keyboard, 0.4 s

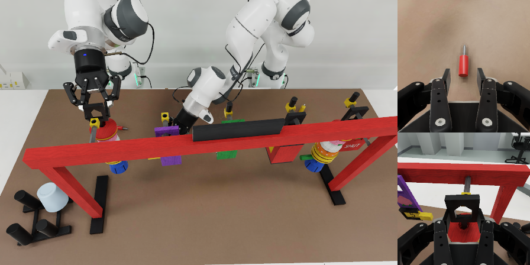R -247 481 399, 20 43 -88, -98 3 -21, 47. L -107 830 540, -55 70 -45, -63 0 78, 41. Camera 876, 1 81 58, 100 -2 0

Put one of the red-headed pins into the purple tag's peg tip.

R> a2 r1 s2 x40 L> a15 f17 s11 x1
